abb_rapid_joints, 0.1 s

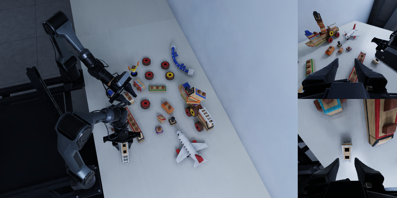R joints 43 96 -43 -11 54 -36, 187 -191 56, -3 -25 -97, 99 -12 0, 45. L joints -50 93 -33 -5 -24 2, 271 0 145, 60 -61 -51, -72 -69 -2, 47. Camera 180 -662 1129, 15 54 -83, 97 -26 0
T_ROB_R: MoveAbsJ [42.6,96.3,-43.2,-11.4,53.6,-35.8], vmax, fine, tool0;
T_ROB_R: g_MoveTo 45.5;
T_ROB_L: MoveAbsJ [-49.7,93.5,-33.5,-5.0,-23.9,2.4], vmax, fine, tool0;
T_ROB_L: g_MoveTo 47.1;

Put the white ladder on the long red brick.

T_ROB_R: MoveAbsJ [42.6,97.4,-43.1,-11.6,53.5,-35.5], vmax, fine, tool0;
T_ROB_R: g_MoveTo 46.2;
T_ROB_L: g_MoveTo 47.8;
